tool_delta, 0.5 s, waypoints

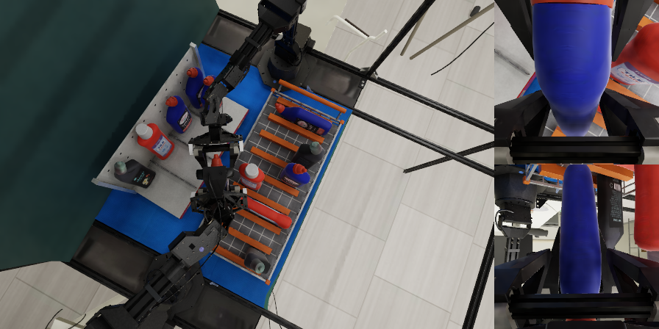R -82 769 145, 6 55 -84, 100 -1 6, 60. L -78 792 95, -5 84 53, 100 1 7, 44. Camera 1029, 0 98 21, 100 0 0

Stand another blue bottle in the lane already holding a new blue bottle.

R481505500501497498501 L511499492499505499456
